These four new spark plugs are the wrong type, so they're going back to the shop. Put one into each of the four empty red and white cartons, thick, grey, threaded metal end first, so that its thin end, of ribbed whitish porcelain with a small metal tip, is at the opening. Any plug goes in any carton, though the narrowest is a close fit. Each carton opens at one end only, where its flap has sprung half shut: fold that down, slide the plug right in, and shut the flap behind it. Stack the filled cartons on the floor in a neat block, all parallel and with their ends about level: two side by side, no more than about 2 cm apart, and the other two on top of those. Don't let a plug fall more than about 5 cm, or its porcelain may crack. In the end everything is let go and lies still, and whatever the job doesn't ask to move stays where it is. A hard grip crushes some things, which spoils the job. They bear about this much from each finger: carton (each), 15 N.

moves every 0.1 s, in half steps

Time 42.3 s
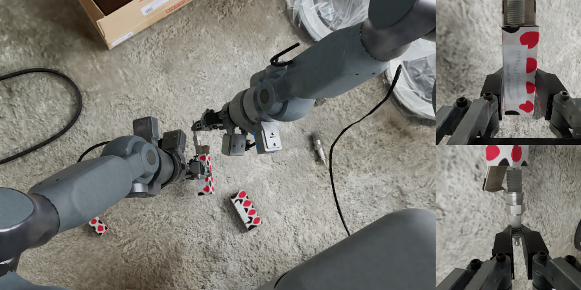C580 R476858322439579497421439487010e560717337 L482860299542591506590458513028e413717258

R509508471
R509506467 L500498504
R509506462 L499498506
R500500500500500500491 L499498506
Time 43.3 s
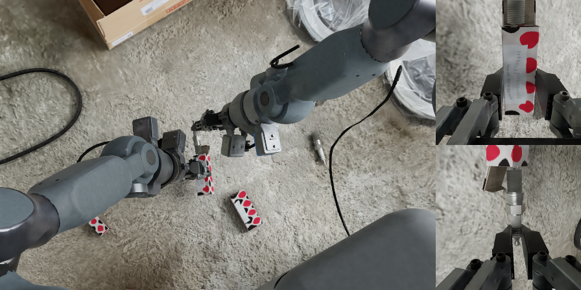C580 R476858323439579499421439487010e560717337 L481860300541591506590458513028e413717258

R500500513
R498500523
R497498530
R496498527 L503502490
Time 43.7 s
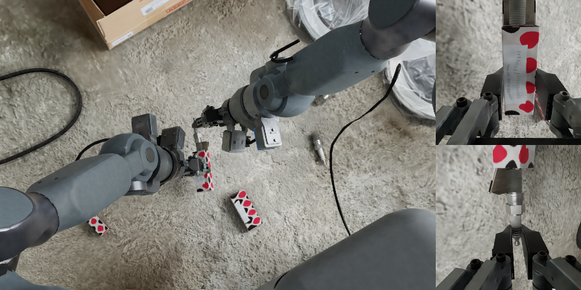C580 R476859325440580497421440487010e560716337 L481860301541591507590458513028e413716258

R496496518 L503504488
R486480506489504499491 L503504490
R475464501476506495491 L500502491
R477468502486506498491 L500500496
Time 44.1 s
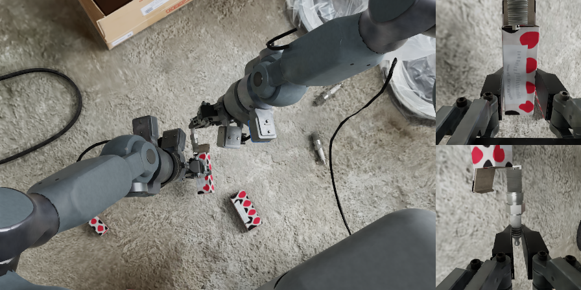C580 R473855324441580490420441495010e560715338 L482860300542591506590458513028e413717258

R485484499
R500498482
R501500489
R501500494
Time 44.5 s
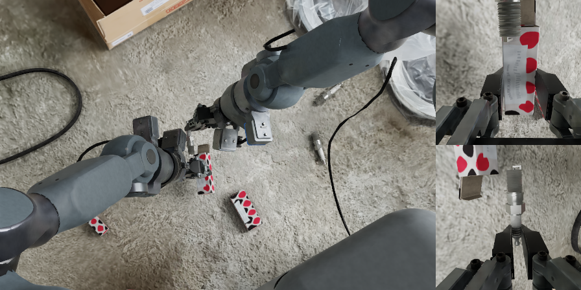C580 R472854321441580490420440496010e560714338 L482860300542591506590458513028e413717258

R501500494
R501500489
R501500489e510506498
R500500491e510506498
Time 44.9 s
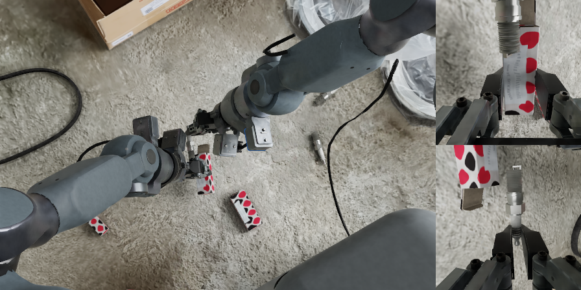C580 R473854318441580490420441496010e561714338 L482860300542591506590458513028e413717258

hold
hold
R499500506
R501500507
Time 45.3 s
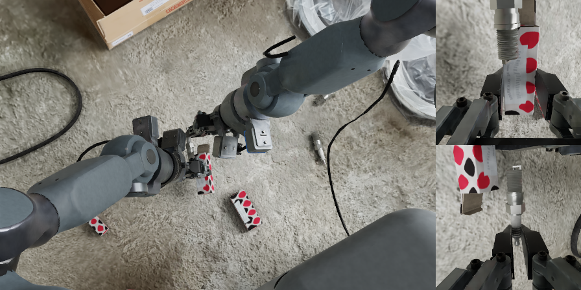C580 R472854318441580490420440496010e561715338 L482860300542591506590458513028e413717258

R500500504
hold
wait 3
R501498507502498501491
R503498512
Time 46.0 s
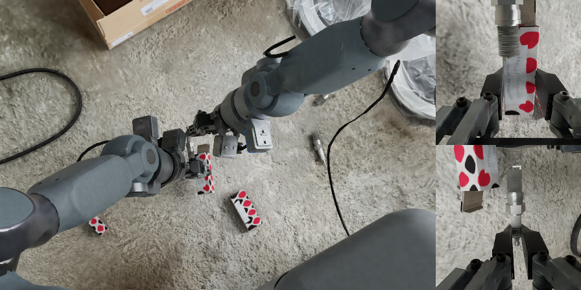C580 R472854318441580490420440495010e561715338 L482860300542591506590458513028e413717258

R505498518504498500491
R506498520506498501491
R507496519504496500491
R507498517504496502491
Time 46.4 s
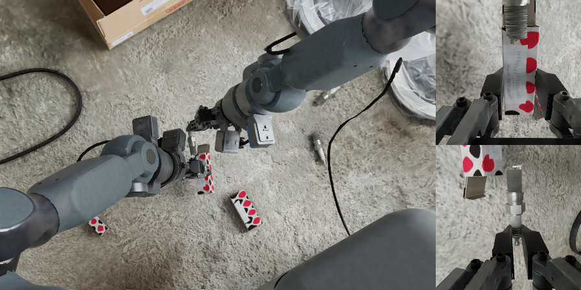C580 R473853321441580492420440492010e562714338 L482860300542591506590458513028e413717258

R505498518
R506504514504498500491
R506508512
R505510513506498501491
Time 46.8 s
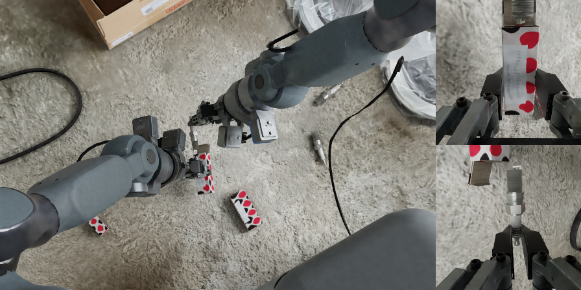C580 R474854324440580493421440489010e562714338 L482860300542591506590458513028e413717258

R504512511506498501491
R506514505
R503508504
R504510500
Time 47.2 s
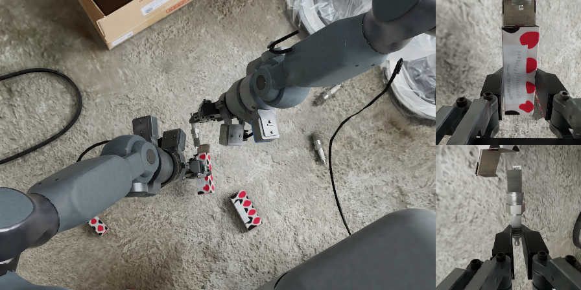C580 R475856326440580495421440488010e561715338 L482860300542591506590458513028e413717258

R505512494
R508514493
R508514493
R507512495
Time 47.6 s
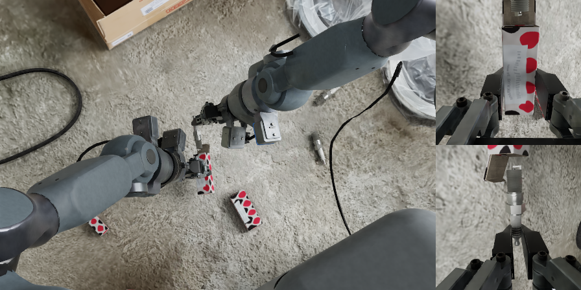C580 R476858325440580495421440488010e561716337 L482860300542591506590458513028e413717258

R504508495
hold
hold
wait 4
R500500496
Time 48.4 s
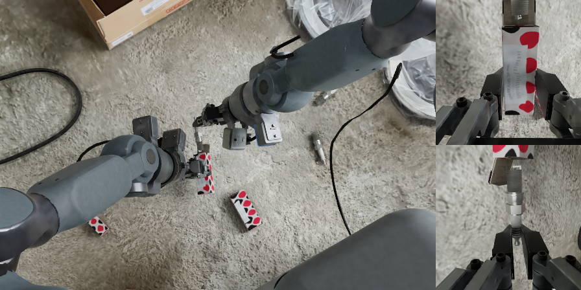C580 R476859325440580495421440487010e561717337 L482860300542591506590458513028e413717258

R502500492
R502500486
R505502480
R505502480
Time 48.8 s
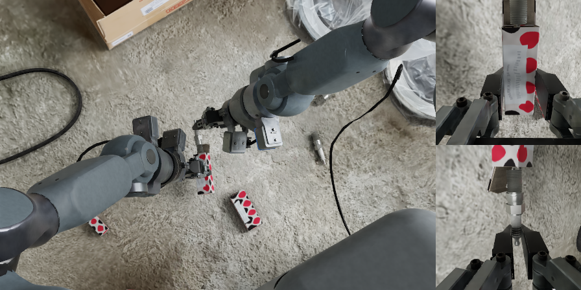C580 R476859323440580495421440487010e561717337 L482860300542591506590458513028e413717258

R505502485
R505502485
R505504485
R507504481
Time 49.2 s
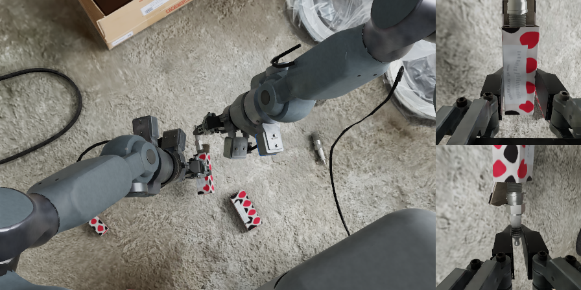C580 R477859320440580495421440487010e562718337 L482860300542591506590458513028e413717258

R507504486
R505502485
R505500485
R505500485
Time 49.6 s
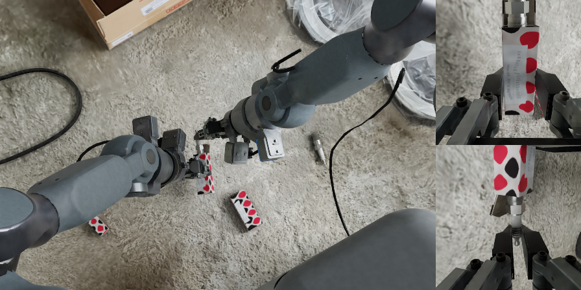C580 R477859317440580495421440487010e562718336 L482860300542591506590458513028e413717258

R505502485496500498491
R507504486494502499491
R506502483492504498491
R506502487494504499491
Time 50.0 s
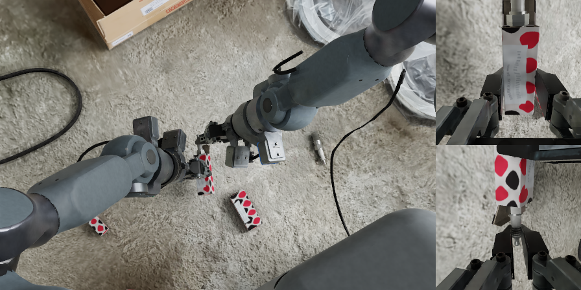C580 R478860315440580493421440490010e562719336 L482860300542591506590458513028e413717258

R504502487494502499491
R503502484494502499491
R504502482492504498491
R504500487494504499491
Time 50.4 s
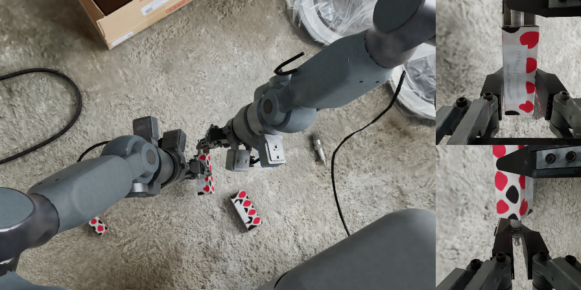C580 R478860312441580490420440494010e563719336 L482860300542591506590458513028e413717258

R503500493
R502500496
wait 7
R500500500500500500514
R500500500500500500509
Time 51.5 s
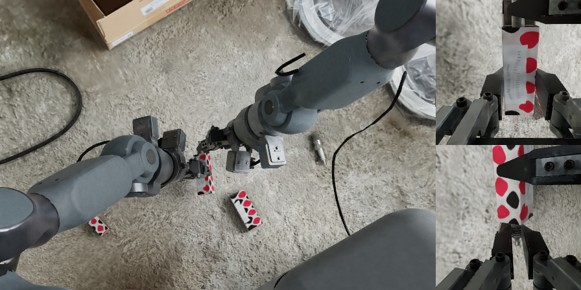C580 R478860311440580490420440495014e563719336 L482860300542591506590458513028e413717258

R500500500500500500508
hold
hold
hold
R498502517490492497500
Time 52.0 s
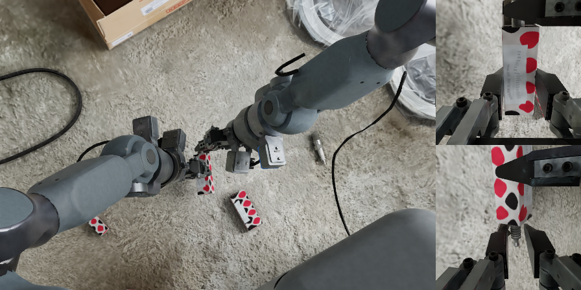C580 R479860311441580488420440496018e563720336 L482860300542591506590458513028e413717258

R496502531479484497500
R491502551479482499500
R488502561481484498500
R491504547492492498482
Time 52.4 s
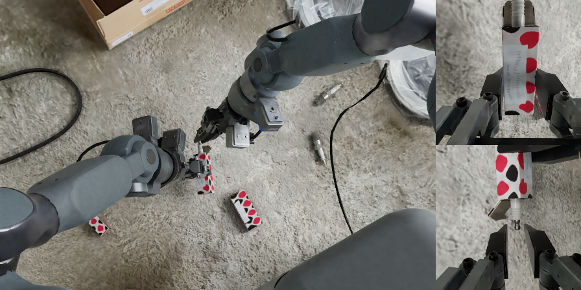C580 R478860317445578468419441495015e558720335 L482860300542591506590458513028e413716258

R493504528500500500482
R499502502500500500490
R497500496
R496498500
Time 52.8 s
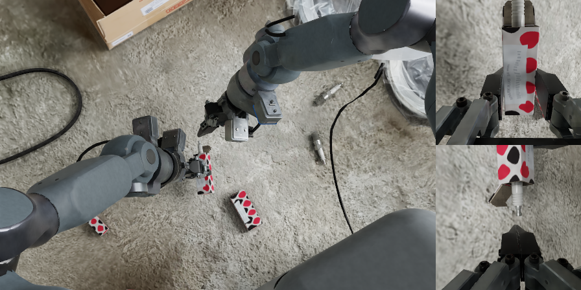C580 R478861319446578468419441495000e557720335 L482860300542591506590458513028e413716258

R496498500
R498500481
R501500461
R506498450e522506500
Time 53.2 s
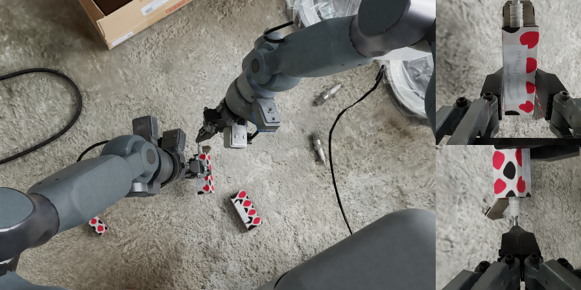C580 R478861315445578469419441495000e558721335 L481860300541591506590458513028e413717258

R509498453e524506501
R502498468
R500498478
R501498489
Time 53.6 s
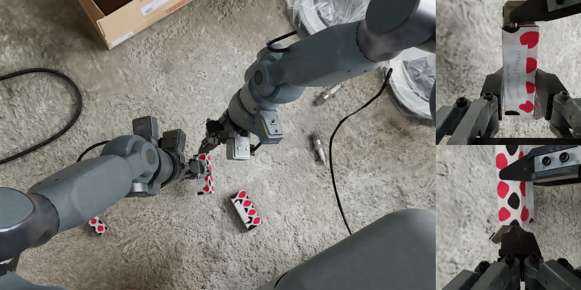C580 R478860310445578469419441495000e560721335 L481860300541591506590458513028e413716258

R500498496
R506498520
R511496547 Le505494509
R520514552 Le505494509
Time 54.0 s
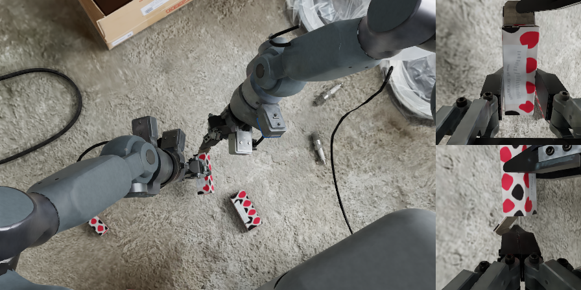C580 R480860314445577468419441495000e561721335 L481860300542591507590458513028e413716258

R527532540
R530538497
R524532469
R500498471e516504499
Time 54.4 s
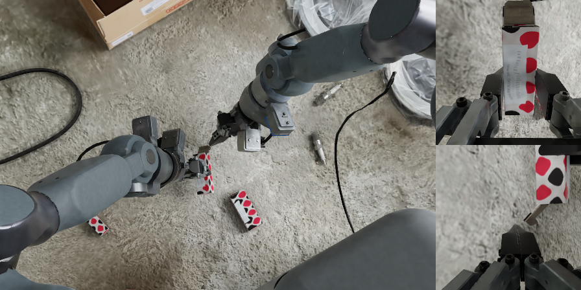C580 R485866314446578468419441495000e562724334 L481860300541591506590458513028e413716258

R487472485e516486508
R477458502
R477458502
R480468486
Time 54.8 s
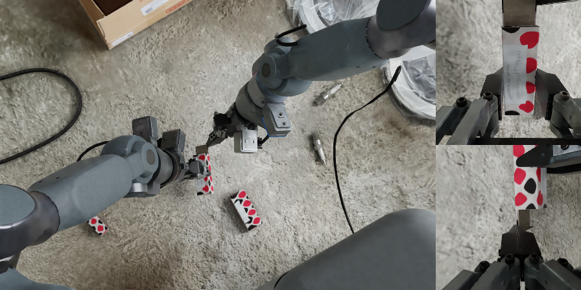C580 R482860313446578469419442495000e564721335 L481860300541591506590458513028e413716259

R484478479
R489488477
R493492477
R496496485
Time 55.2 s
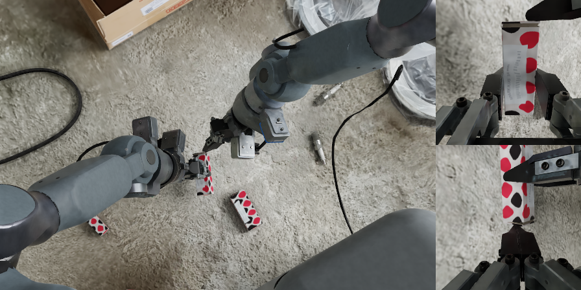C580 R481858310446578469419441495000e565720336 L481860300541591506590458513028e413716259

R497498492
R505482518499502502524
R514468540499502502524
R533460551503508495520 L503502488500492509500
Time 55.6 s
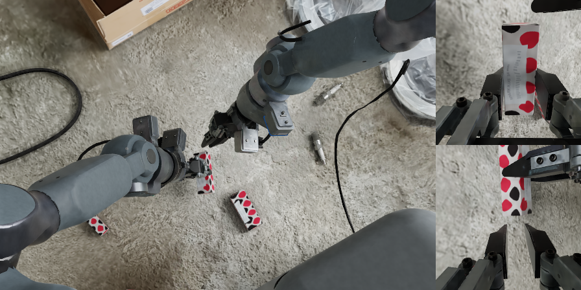C580 R483855314445578469419442496021e568717337 L481860301540591507590459514028e413716259

R546464547506516487506 L509504473498486517500
R555466533505518485500 L522500459497484516500
R533476514502510492500e539476506 L519498469497490507500
R538492514503510493500e538490499 L520500463496492509500
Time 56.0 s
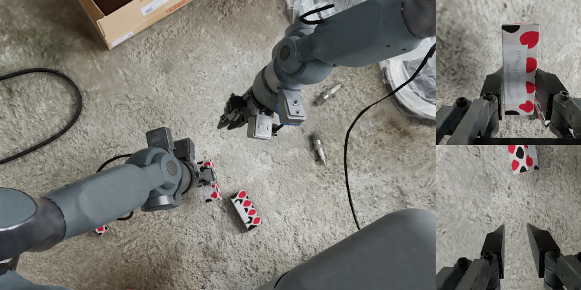C580 R492850321449583478414449502024e576709340 L483860296530595510592469523028e413717258

R552506521506514487500 L516502457497486516500
R569510522503518484500 L532502442495484515500
R544504515503512490500 L531500453494492508500
R547506518503512490500 L527500458495492511500
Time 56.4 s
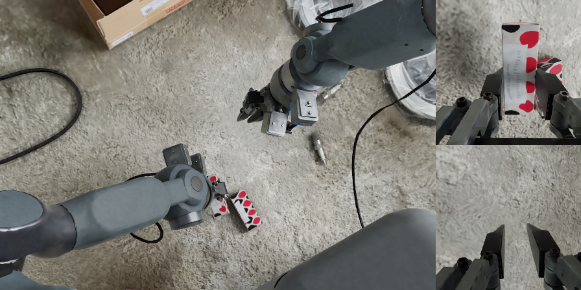C580 R503851325455588485411456510024e582707339 L487861289519598510592479533028e415720258

R556508522504514487500 L520502459495486515500
R572510530505516485500 L537502442493484514500e520542492
R548506516503512490500e532500493 L526502459495490511500e513536486
R549506517502512487500e533502491 L524500465493490510500
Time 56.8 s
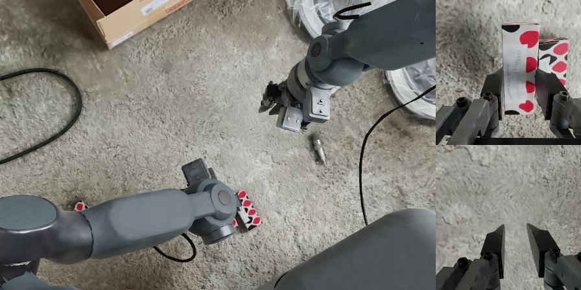C580 R515853330462592492408464518024e588706339 L490861281507599508590490542028e418725257

R555508520502514486500 L516500472493486514500
R565510527502516486500 L521502466493486514500
R545508517503512490500 L517502475493490510500
R551508518502512487500 L507502486496496505500e504520487
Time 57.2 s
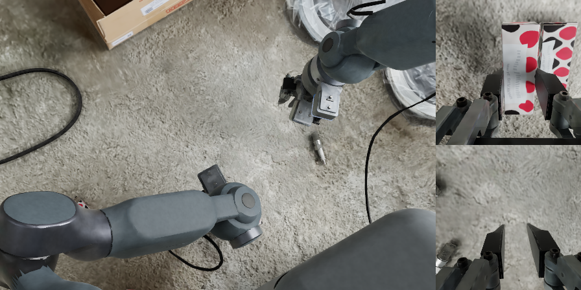C580 R525855334470595497408472526024e592705338 L493861277498600504587499550028e423729259

R559510520501514485500 Le496516480
R573512528502516483500 L497504492
R549508523503512490500e521502493 L498502495
R550508524503512490500e522504491 L495502496
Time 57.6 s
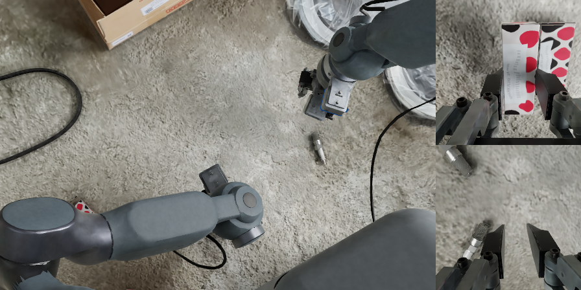C580 R536857338479598500408480534024e595705337 L493861276498600504587500550028e422731257

R554508522502512487500 L497502496
R557508525501512485500 L497502496
R545508522501510489500 Le494510484
R532506517501508494500 Le493512481
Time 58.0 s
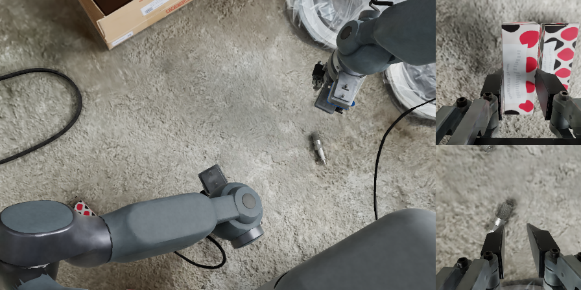C580 R545858342487599501409487540024e597705336 L493861276498600504587500550028e422732256

R530504512500508491500
R527504509501508489500
R522504510500508491500
R516504508499506493500
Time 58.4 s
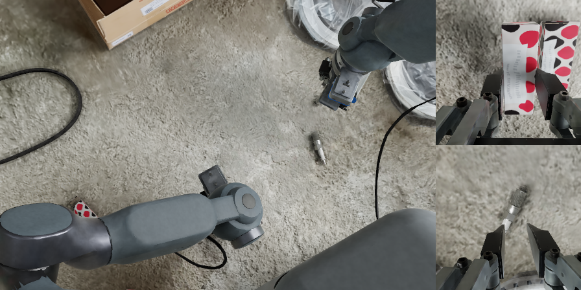C580 R550859344493600502411493545024e597705336 L493861276498600504587500550028e422733255

R516502508501506494500e506506496
R513502506500504496500e507506495
R513502504500506496500 Le494508484
R514502507500506496500 Le494508484
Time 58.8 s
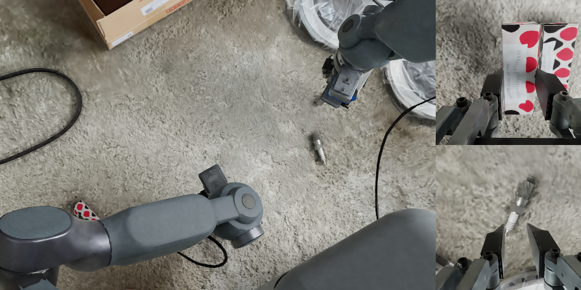C580 R553859345497600502412496548024e598706336 L493861276498600504587500550028e422733254

R509502504
R503500504
hold
hold
hold
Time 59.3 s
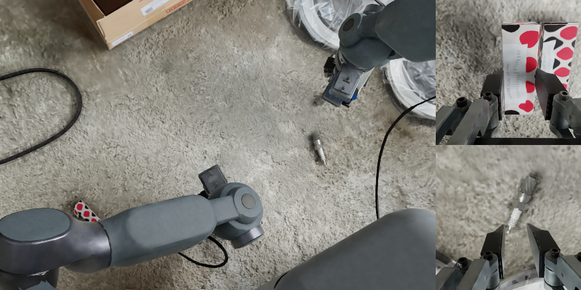C580 R554860345498600502413497549024e598706336 L493861276498600504587500550028e421734253

hold
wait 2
R500500500500502500500 L498514499
R502500501500506500500 L498528499
R502500501501508498500 L498536499
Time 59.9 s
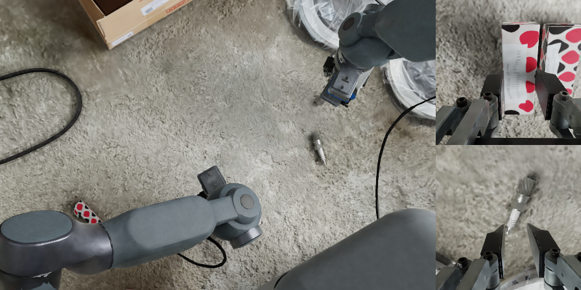C580 R554859345498600502414497551024e598706335 L492865276498600504586500550028e422735252

R502500501501508498500 L501536498
R498500499500508500500 L500526500e508520484
R498502499500508500500 L500514500e502516483
R500502500500508500500 L501506498
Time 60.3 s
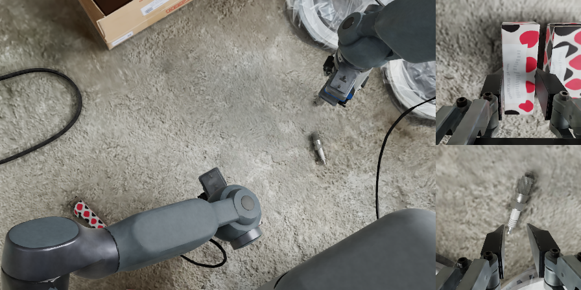C580 R553859345498600502417497556024e598707335 L493869276498600504587500550028e424739250

R502500501500506500500
R502500501500506500500 L500502500501500498514
R502500501500508500500 L499502502501500498508
R502500501500508500500 L500484500500500500505
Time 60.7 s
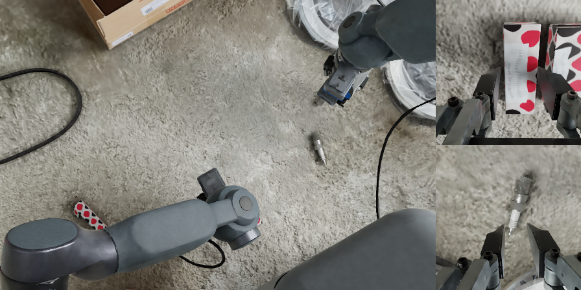C580 R553859345498600502420497560024e599707335 L492869275498600504587500550037e423738249

R502500501500508500500 L502468501
R502500501500508500500 L494454495501500498504e471486482
R501500503500508500500 L482448487e460480472
R501500503503506499500 L465466466500508500500
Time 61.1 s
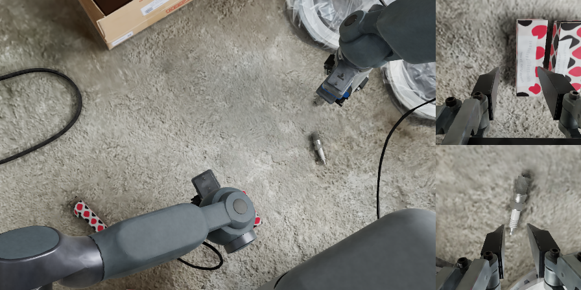C580 R554859345498600502423497564024e599708334 L489861273498600504587500549039e418735246

R501500503503506499500 L458486458501516498500
L446498447498518499500
R498500499499504502500 L460498463498512499500
L464498465500512500500e472484466
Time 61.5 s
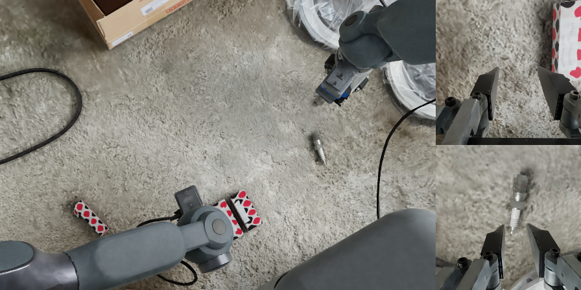C580 R554859345498600502425497566024e600708334 L480860266498600504592500540040e410730241

R500500500500504500500 L456500457500516500500e467482458
R499500502500506500500 L445504443498518499500
L465502461498514499500
L460500463498512499500
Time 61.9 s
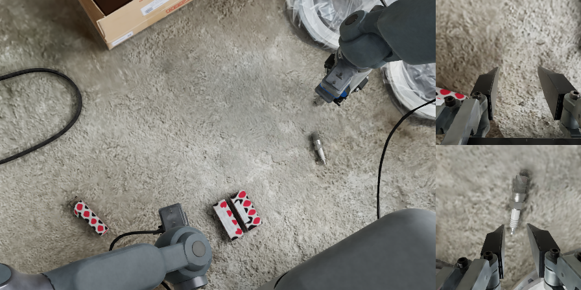C580 R553859345498600502426497568024e600708334 L471860257499600504595500530040e404726234

R502500501500506500500 L456500459499516497500
R500500500500506500500 L440502445497516501500
L463500462500512500500e480482464
R497500501500504500500 L463500462500512500500e480482459
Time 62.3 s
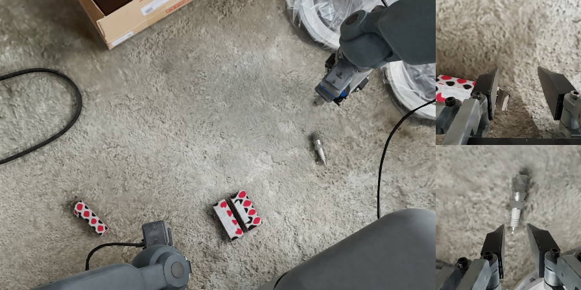C580 R554859345498600502428497569024e600708334 L462861250499600504598500520040e400721228

R498500499500506500500 L460502459498514499500
R500500500500506500500 L457502455498514499500
L463500467498512499500
L475500473498508499500
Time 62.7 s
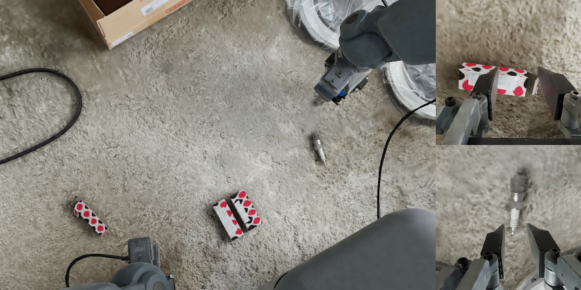C580 R553859345498600502430497571024e600708334 L454861242500600503599500511040e396717222

R500500500500504500500 L482500482500508500500
L483500481500508500500
R500500500500504500500 L485500481498508499500e493492481
L487500485498508499500
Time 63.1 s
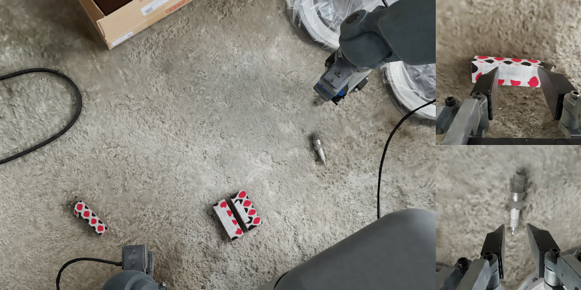C580 R553859345499600502431497572024e600708334 L451861239500600503600500505040e395715220

L490500489
R500500500500504500500 L490500489500506500500
L488500488500506500500
L488500488498506499500
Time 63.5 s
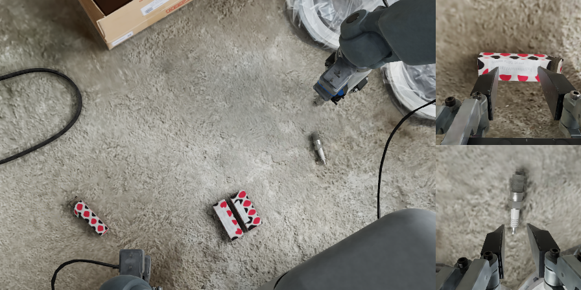C580 R553859345499600502432497573024e601708334 L449861237500600503600500501040e395713219

R500500500500504500500 L491500491498550499500
R500500500500508500500 L495500497500594500500
R500500500500508500500 L499500497499608502500e507484568
R500500500500508500500 L498500495499608502500e514482578
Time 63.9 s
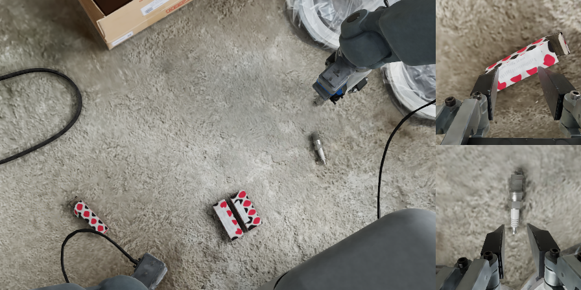C580 R553859345499600502435497576024e601709333 L449861237501600503581501441040e396710230

R500500500500508500500 L499500493497608501500
R500500500500508500500 L495500493497610501500
R500500500500508500500 L492500494499610502500
R500500500500508500500 L489500490498608504500
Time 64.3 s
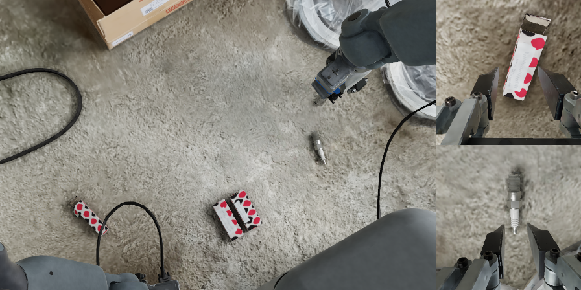C580 R553859345499600502439497579024e602709333 L450861237503600502514501401040e403707250

L491498491496562503500
L490498493496518503500
L494500495
hold
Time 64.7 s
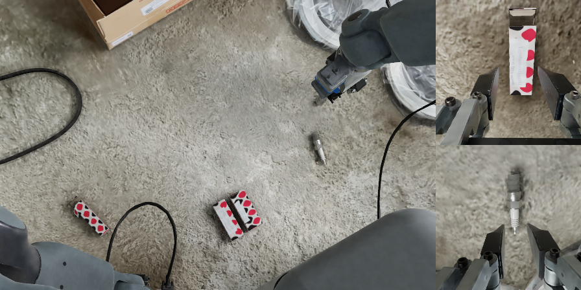C580 R553859345499600502440497580024e602709333 L448861236502600500497500400040e408706258

L499500497
hold
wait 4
R502514501 L499516497
R503524504 L500530496
